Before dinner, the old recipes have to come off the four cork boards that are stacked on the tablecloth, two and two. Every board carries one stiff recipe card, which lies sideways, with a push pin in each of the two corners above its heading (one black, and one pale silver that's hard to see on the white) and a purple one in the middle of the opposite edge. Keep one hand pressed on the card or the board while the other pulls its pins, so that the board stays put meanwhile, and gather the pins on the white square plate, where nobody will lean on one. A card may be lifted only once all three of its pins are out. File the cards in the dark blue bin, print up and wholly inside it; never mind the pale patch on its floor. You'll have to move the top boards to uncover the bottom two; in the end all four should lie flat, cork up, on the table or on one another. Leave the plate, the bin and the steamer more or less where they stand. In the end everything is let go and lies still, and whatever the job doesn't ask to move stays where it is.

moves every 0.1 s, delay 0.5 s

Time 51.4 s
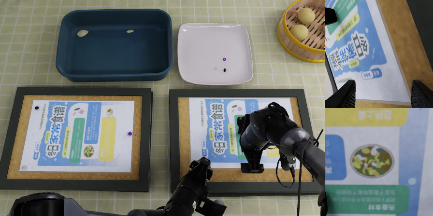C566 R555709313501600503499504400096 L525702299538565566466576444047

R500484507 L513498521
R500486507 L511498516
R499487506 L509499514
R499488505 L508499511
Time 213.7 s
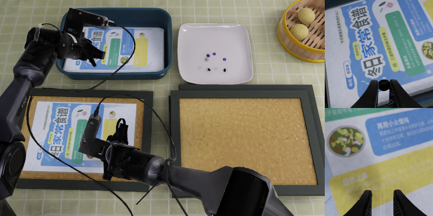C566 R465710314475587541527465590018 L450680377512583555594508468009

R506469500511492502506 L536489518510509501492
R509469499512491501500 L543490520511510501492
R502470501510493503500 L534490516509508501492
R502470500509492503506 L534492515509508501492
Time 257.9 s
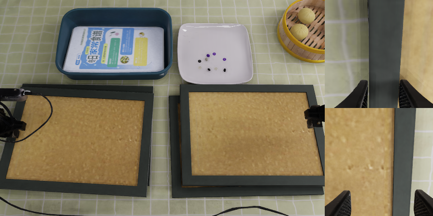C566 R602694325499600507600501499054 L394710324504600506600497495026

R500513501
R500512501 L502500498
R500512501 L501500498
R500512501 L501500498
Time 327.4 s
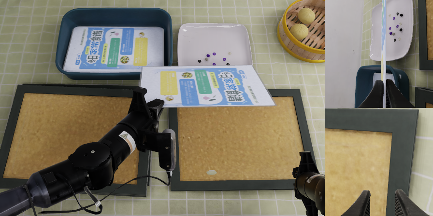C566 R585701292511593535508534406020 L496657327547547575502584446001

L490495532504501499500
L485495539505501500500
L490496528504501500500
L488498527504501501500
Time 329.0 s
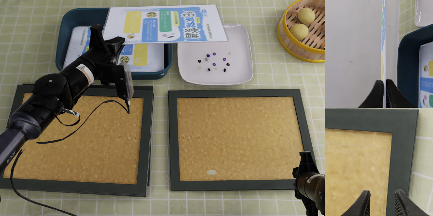C566 R585701292511593535508534406020 L472656366546536582503591459001

L474509515500502501500
L467512517
L476509513
L476510510499501501500
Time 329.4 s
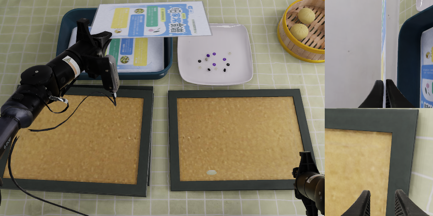C566 R585701292511593535508534406020 L463659372545536581503591458001

L476510509
L474510509499502500500
L475510509
L484507507499501500500
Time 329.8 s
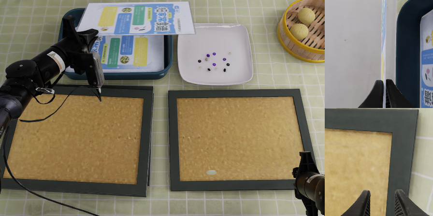C566 R585701292511593535508534406020 L454663376546538581502590457001

L488505505
L490504504
L490503504
L490503505500500499500
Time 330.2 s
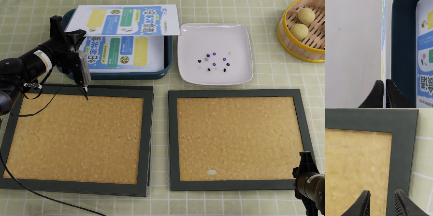C566 R585701292511593535508534406020 L446667378546539579501589455001

L491503505
L492503504
L492503504500501499500
L493502504
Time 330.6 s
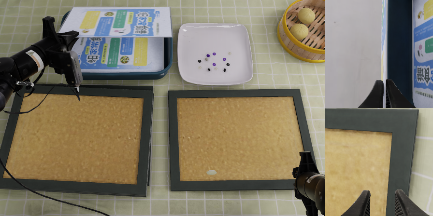C566 R585701292511593535508534406020 L442668379546541579500589454001

L496501504
L498500504
L500499504
L500499504
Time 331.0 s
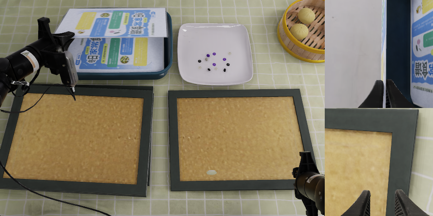C566 R585701292511593535508534406020 L439670379546541579501589453001

L500499504
L500499504
L500499503
hold
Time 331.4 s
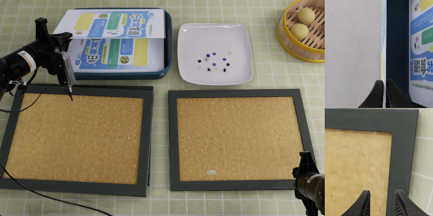C566 R585701292511593535508534406020 L438670379547541578500588453001

hold
hold
hold
L499511502498499500500
L498523503496499500500
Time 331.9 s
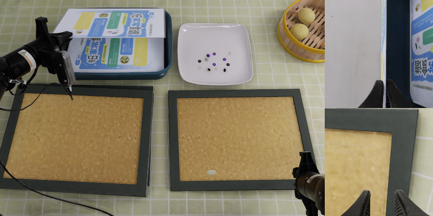C566 R585701292511593535508534406020 L438670380547541578500588453001

L498532503495499500500
L499534503495499500500
L499533502495499500500
L499532501495499500500
L500523500496499500500
L500514499
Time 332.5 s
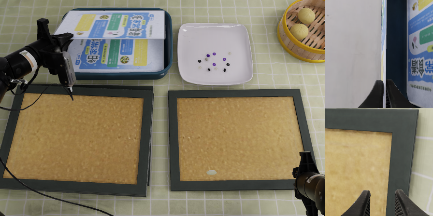C566 R585701292511593535508534406020 L438675381547543577500587451001

L500508498498499501514
L499508497498499501509
L499511496497499501511
L500514494496499502505
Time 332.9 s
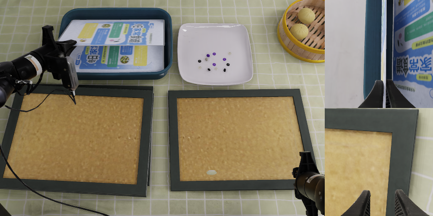C566 R585701292511593535508534406020 L437684382548546575501585448001

L500518493496499502511
L500520493496499502508
L501521492496499502512
L501521492496499502509
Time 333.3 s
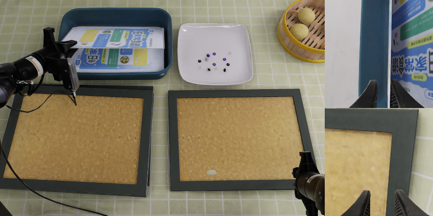C566 R585701292511593535508534406020 L437685382548546575501585447011

L501516486496499502505
L502512480497500502500
L503506474
L502500474
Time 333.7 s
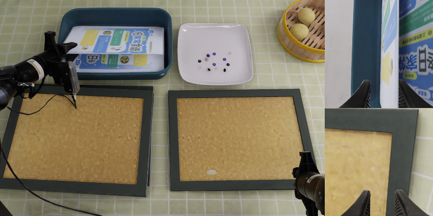C566 R585701292511593535508534406020 L437689380547548574500584445025

L502497478
L502490478
L501483476501499500500
L501485482
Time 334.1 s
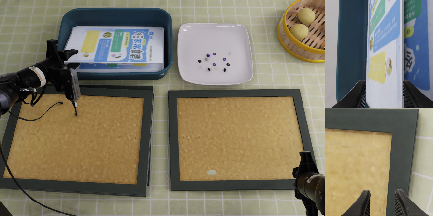C566 R585701292511593535508534406020 L437693375546552572499582442029

L501493488
L502499493
L502502494
L502501495
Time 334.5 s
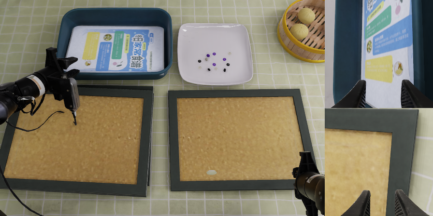C566 R585701292511593535508534406020 L437690369545551573499582443029

L502501495
L501501496
L501501497
L501501498
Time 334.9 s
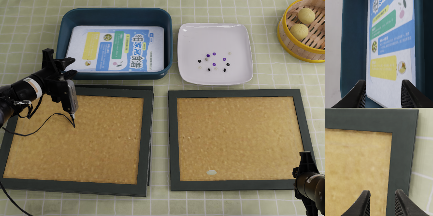C566 R585701292511593535508534406020 L437688367545550574499583444029

hold
hold
hold
hold
